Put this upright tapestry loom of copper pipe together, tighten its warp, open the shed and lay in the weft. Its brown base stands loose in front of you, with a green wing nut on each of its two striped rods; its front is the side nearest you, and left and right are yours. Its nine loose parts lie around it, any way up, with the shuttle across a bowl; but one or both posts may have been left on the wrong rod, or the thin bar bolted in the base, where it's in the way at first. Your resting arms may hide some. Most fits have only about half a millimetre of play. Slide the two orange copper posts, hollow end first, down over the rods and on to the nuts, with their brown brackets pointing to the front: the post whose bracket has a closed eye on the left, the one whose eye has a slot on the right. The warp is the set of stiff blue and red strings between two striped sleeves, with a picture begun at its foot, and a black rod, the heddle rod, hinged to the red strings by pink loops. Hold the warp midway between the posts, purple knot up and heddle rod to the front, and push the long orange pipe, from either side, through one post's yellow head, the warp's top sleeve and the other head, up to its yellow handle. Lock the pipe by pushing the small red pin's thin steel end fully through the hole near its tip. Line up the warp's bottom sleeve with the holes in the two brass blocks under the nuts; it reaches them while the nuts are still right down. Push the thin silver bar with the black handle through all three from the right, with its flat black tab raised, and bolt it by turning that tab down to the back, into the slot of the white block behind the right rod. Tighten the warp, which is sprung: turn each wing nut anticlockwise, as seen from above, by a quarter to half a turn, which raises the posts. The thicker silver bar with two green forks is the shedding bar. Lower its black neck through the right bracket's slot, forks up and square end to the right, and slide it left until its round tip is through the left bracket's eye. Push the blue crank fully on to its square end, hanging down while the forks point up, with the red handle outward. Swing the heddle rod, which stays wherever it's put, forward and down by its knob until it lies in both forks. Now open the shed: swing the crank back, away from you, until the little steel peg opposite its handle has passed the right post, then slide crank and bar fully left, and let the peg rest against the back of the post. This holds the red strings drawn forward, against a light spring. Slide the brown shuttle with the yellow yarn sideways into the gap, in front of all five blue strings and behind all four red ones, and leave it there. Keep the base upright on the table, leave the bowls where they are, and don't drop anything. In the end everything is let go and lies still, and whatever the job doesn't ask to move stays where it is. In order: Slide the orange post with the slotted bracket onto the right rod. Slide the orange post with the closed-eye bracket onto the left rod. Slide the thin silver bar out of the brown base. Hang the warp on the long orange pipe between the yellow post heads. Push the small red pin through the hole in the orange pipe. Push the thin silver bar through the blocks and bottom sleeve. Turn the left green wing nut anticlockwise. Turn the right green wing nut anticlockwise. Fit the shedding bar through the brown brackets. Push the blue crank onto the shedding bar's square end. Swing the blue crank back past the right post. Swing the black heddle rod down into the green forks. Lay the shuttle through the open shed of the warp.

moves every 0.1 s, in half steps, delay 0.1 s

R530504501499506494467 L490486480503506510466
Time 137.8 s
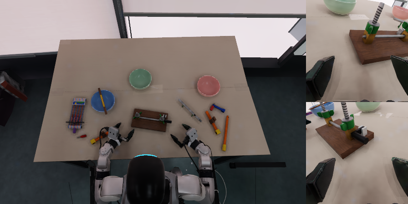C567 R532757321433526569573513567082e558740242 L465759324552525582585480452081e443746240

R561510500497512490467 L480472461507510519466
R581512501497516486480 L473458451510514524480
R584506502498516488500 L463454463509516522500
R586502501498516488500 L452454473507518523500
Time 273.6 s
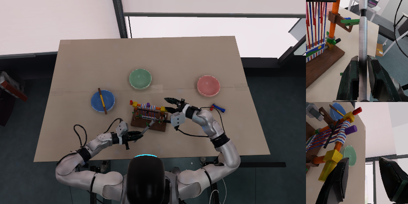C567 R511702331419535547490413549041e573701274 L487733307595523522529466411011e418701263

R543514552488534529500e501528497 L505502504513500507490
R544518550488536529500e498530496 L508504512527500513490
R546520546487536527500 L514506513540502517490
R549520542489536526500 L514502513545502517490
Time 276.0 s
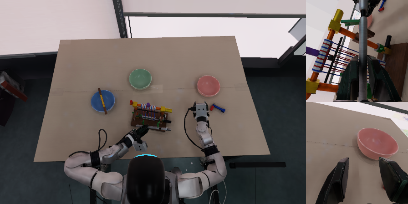C567 R563743353510530595598479497041e568728265 L495731316575514564518589459011e421713269

R547542482489538517500e479526499 L504476512544492520490
R551540481489538517500 L503474514544492520490
R535524489492524511500 L500482509530494514490
R528524488492522511500 L500488518527496513490
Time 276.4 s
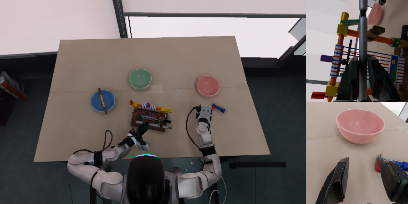C567 R572751350527538589596489475041e565732265 L495728319571507570509598482011e423715272

R526522489493520508500 L500492527524496512490
R524522490494522510500 L499494532525494514490
R514512493497514506500 L498496521519496510490
R509510495497510506500 L500500509513498507490
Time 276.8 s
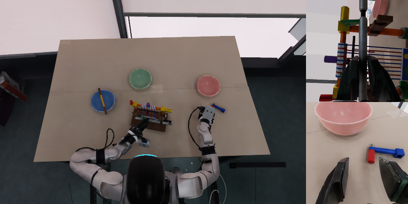C567 R577755348535543583593493464041e563733266 L495727323568504573502600493011e424716274

R509508495497508504500 L502502504508500503490
R509512495496510505500 L503502501507502501490
R507508496497510504500 L503504501507502501490
R505508497497508504500 L504504498507502501490
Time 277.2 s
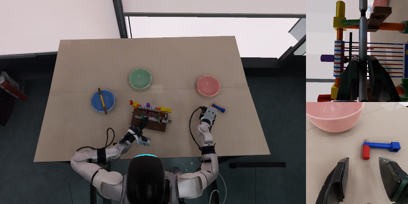C567 R580757347540547579590496457041e562733266 L494729326567503575499600496011e425717275

R507508496497508504500 L504504500507502501490
R505506497497506504500 L504500498507502501490
L505498497507502501490
R496500502 L506494495506502499490e500510496
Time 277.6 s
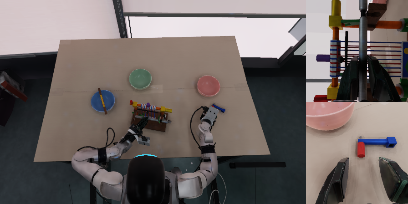C567 R582759346543550575587497452041e562734267 L494731326566503575498600498011e426718275

R493498504 L504494495
R493496504 L503490496506502499490
R493496504 L503488496506502499490
R493496504 L503492496
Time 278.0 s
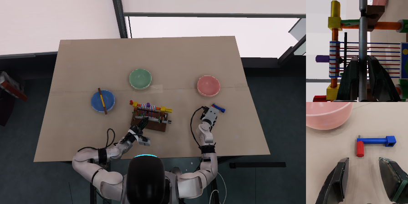C567 R582760346543550575587498451041e562734267 L495731326567502575499600498011e426719274

R493496504 L501494497
R495496503 L501496497
hold
hold
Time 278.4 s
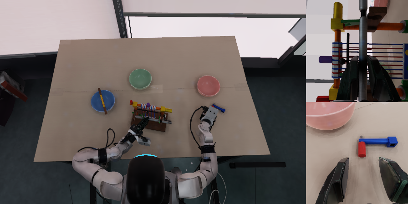C567 R581759346543550575588498452041e562734267 L495730326567501574499600500011e426719274

hold
hold
R507510510500502500485
R513518516502502499485
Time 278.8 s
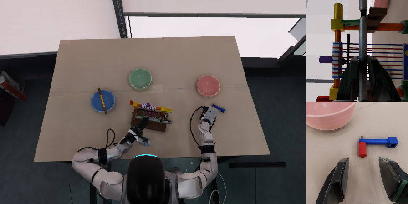C567 R581759346543550575588498452038e562734268 L495730325567501574499600500011e426719274

R516520514501502497492
R517520511
R514516513
R511516512
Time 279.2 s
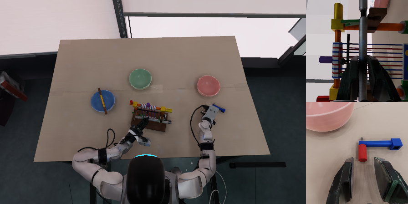C567 R583762349543549575587498451027e560733271 L495730325567501574499600500011e426719274

R508514507
R508512507
R507512510
R508512512
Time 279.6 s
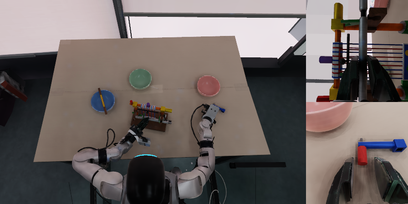C567 R585764351544550575587498451027e559733273 L495730325567501574499600500011e426719274

R505510506
R504506503499500498479
R501504502501500497479
R500502500501500497491
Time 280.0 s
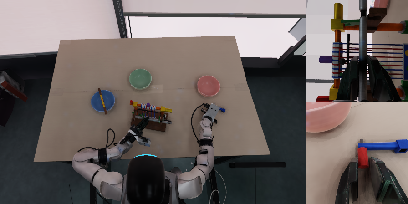C567 R586765352544550575587498450014e558732275 L495730325567501574499600500011e426719274

R498500501499500498493
R498502501499498498493
R498502501500498500493
hold
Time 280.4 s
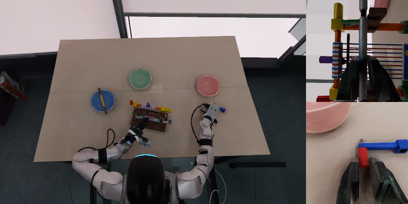C567 R586765352544549575587498451014e558732275 L495730325567501574499600500011e426719274

hold
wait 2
R500472500
R500444500
R493434499505496488490
